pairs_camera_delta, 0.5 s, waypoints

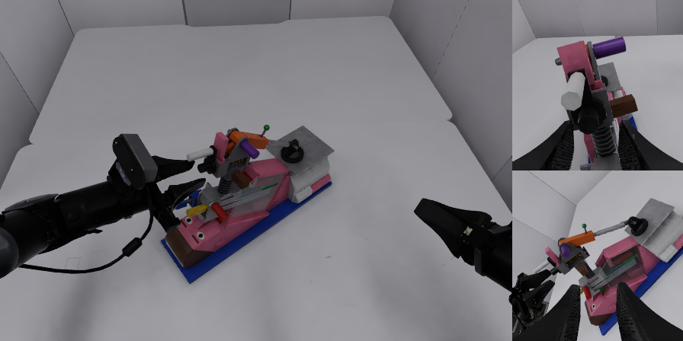R 216 52 433, -55 -43 72, 65 33 69, 25. L -104 7 572, 74 -27 62, 54 78 -32, 31. Camera 688, 0 -64 -77

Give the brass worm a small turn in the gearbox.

R: position x=+0 y=+0 z=+0 rotation rx=-0.1 ry=-0.1 rz=+0.0 grip=-1 | L: position x=+14 y=-10 z=+15 rotation rx=+0.6 ry=-0.6 rz=-0.7 grip=-1
